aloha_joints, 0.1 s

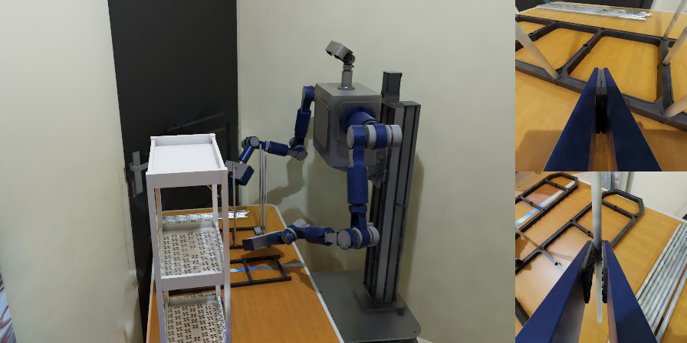R joints -87 71 81 -109 44 66 -26, 484 -169 150, 53 52 -67, 66 -75 -6, 7. L joints -91 -69 155 -89 -28 9 20, 373 38 29, 36 -80 -47, -92 -40 -1, 0. Camera 519 1713 953, -10 -93 -34, -99 10 0
[-1.583, -1.209, 2.698, -1.551, -0.495, 0.164, 0.351, 0.00, -1.514, 1.231, 1.410, -1.897, 0.774, 1.144, -0.456, 0.08]

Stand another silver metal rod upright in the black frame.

[-1.558, -1.233, 2.644, -1.579, -0.522, 0.249, 0.415, 0.00, -1.565, 1.171, 1.416, -1.798, 1.118, 0.972, -0.763, 0.00]
